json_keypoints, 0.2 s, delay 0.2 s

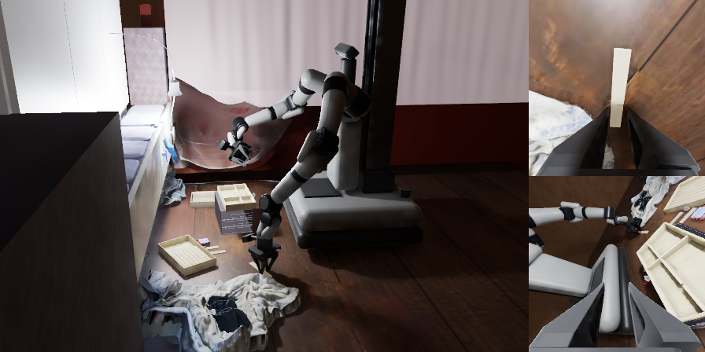R 359 -195 252, -28 93 -22, 55 -3 -84, 37. L 340 313 14, 1 0 -100, -84 -55 0, 28. Camera 514 1790 913, -11 -93 -34, -99 12 0
{"right": {"points": [393.0, -307.4, 278.6, 343.8, -194.4, 275.6, 374.8, -196.3, 228.4]}, "left": {"points": [339.1, 312.9, 134.4, 319.8, 299.5, 14.3, 359.8, 325.8, 14.5]}}

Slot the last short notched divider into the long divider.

{"right": {"points": [392.9, -307.4, 278.7, 343.2, -194.4, 276.3, 375.0, -196.3, 227.9]}, "left": {"points": [335.9, 313.7, 136.2, 315.9, 300.6, 16.1, 356.1, 327.2, 16.2]}}
